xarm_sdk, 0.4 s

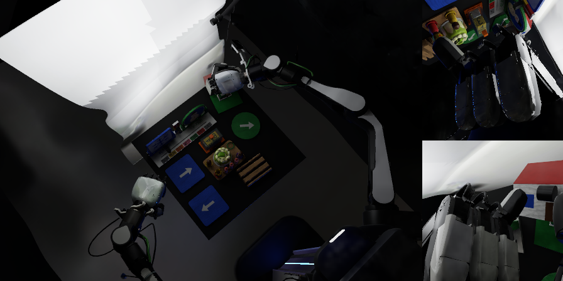R 657 -206 140, 33 -10 -94, -30 -95 -1, 26, tips 40 97 67, 43 45 73, 23 74 5, 38 72 -9, 49 71 -26. L 440 271 160, -48 -39 -78, 63 -78 1, 18, tips 34 -95 73, 35 -49 74, 17 -76 7, 31 -76 -4, 42 -79 -24. Camera 215 248 1392, 21 -19 -96, -68 -74 0
right.set_servo_cartesian([657.0, -205.7, 139.5, -179.6, -20.4, -17.6])
right.set_gripper_position(236)
right.move_thumb(40.3, 97.5, 67.3)
right.move_index(43.1, 45.5, 72.5)
right.move_middle(23.1, 74.3, 4.5)
right.move_ring(38.1, 71.8, -9.5)
right.move_little(49.4, 70.5, -26.0)
left.set_servo_cartesian([440.4, 271.1, 159.7, 179.5, 38.5, 38.5])
left.set_gripper_position(166)
left.move_thumb(34.2, -94.9, 73.0)
left.move_index(34.5, -48.9, 74.2)
left.move_middle(17.2, -76.4, 7.4)
left.move_ring(31.0, -75.6, -3.7)
left.move_little(42.3, -79.5, -24.2)

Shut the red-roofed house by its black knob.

right.set_servo_cartesian([657.0, -204.3, 138.8, -179.5, -20.3, -17.5])
right.set_gripper_position(289)
right.move_thumb(40.4, 96.6, 67.1)
right.move_index(43.1, 46.3, 72.3)
left.set_servo_cartesian([440.2, 270.9, 159.4, 179.6, 38.4, 38.4])
left.set_gripper_position(193)
left.move_thumb(34.2, -94.6, 72.9)
left.move_middle(17.1, -76.4, 7.4)
